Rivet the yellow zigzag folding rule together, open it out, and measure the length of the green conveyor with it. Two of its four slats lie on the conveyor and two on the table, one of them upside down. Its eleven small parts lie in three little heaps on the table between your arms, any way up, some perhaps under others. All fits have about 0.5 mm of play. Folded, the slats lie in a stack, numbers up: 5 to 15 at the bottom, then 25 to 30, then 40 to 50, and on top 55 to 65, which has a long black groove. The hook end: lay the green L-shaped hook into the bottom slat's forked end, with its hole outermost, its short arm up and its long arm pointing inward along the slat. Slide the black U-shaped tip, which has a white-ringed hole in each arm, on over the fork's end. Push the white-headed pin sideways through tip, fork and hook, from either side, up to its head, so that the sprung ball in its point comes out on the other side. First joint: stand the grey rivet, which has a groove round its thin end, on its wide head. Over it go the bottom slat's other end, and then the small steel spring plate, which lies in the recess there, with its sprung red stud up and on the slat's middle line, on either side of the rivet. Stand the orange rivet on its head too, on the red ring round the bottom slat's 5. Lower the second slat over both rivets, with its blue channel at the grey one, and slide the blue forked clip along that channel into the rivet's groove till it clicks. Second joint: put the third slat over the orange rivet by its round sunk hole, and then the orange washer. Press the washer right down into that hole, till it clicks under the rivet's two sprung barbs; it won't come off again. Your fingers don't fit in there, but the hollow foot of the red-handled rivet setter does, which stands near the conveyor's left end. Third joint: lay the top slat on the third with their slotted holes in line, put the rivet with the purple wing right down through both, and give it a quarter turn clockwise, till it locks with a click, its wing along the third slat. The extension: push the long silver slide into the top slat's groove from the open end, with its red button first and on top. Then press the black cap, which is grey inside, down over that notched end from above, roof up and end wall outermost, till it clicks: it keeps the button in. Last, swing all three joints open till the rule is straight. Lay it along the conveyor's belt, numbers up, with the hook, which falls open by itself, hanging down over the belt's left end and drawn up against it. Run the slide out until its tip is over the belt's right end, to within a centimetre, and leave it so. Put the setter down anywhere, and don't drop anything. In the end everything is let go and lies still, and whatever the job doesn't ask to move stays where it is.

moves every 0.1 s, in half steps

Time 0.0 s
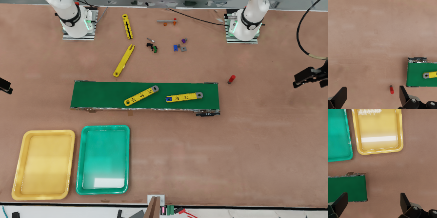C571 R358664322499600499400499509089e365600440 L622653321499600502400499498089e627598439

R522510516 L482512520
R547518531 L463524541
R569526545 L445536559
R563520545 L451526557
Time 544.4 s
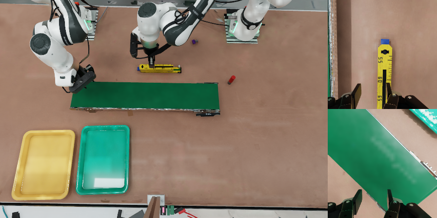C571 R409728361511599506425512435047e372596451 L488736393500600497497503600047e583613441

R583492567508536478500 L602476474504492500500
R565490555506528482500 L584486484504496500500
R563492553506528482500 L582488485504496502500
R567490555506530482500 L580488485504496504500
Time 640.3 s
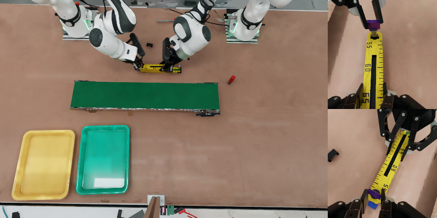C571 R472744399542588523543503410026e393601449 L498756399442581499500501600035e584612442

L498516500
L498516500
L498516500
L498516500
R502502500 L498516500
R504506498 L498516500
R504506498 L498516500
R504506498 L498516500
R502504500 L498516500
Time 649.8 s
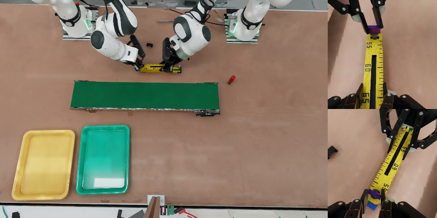C571 R472747399542588523545502411026e396602447 L498756399442581499500501600035e584612442

R502522500 L498516500
R502522498 L498516500
R502520498 L498516500
R502520498 L498516500
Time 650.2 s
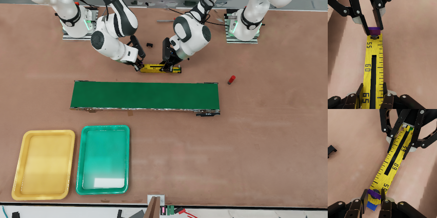C571 R472748399542588523545502411026e396603447 L498756399442581499500501600035e584612442

R502520498 L498516500
R502520498 L498516500
R502520498 L498516500
R502520498 L498516500
R502520498 L498516500
R502520498 L498516500
R502520498 L498516500
R502520498 L498516500
R502520498 L498516500
R502520498 L498516500
R504500500502496502490 L498516500
R506478500502494502490 L498516500
R506478500502494502490 L498516500
R506478500502494502490 L498516500
R506478500 L498516500
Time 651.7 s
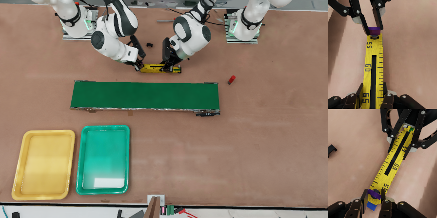C571 R472747399541588523546501411026e396603447 L498756399442581499500501600035e584612442

R506480500 L498516500
R506486500 L498516500
R506496500 L498516500
R504506500 L498516500
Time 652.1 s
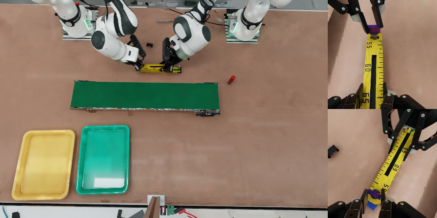C571 R472746399541588524547502412026e396602447 L498756399442581499500501600035e584612442

R504514500 L498516500
R504514500 L498516500
R504514500 L498516500
R504514500 L498516500
R504514500 L498516500
R504514500 L498516500
R504514500 L498516500
R504514500 L498516500
R504510500 L498516500
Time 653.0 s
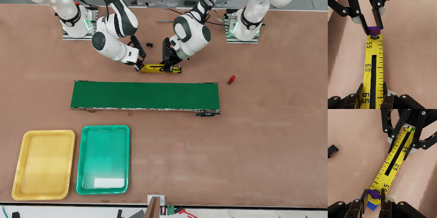C571 R472747399540588525547503412026e396603447 L498756399442581499500501600035e584612442

R504506500 L498516500
R504504500 L498516500
R504504500 L498516500
R504504500 L498516500
R504488500 L498516500
R504474500 L498516500
R504474500 L498516500
R504474500 L498516500
R504478500 L498516500
R504484500 L498516500
R504488500 L498516500
R504492500 L498516500
R504492500 L498516500
R504492500 L498516500
R504492500 L498516500
R504492500 L498516500
R504492500 L498516500
R504492500 L498516500
R504492500 L498516500
R504492500 L498516500
R500494500498498494490 L498516500
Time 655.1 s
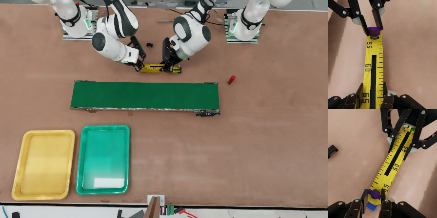C571 R472748399541588525547503412026e397603447 L498756399442581499500501600035e584612442

R498494502496496488490 L498516500
R498500502496498488490 L498516500
R498504502498500490490 L498516500
R500508498498502494490 L498516500
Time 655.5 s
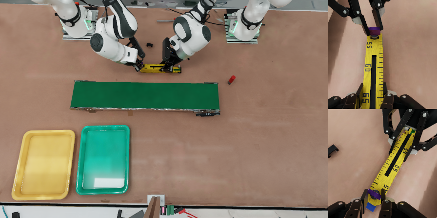C571 R473748399543587525549501413026e396603446 L498756399442581499500501600035e584612442

R504512496 L498516500
R502512494 L498516500
R498512492 L498516500
R494512492 L498516500
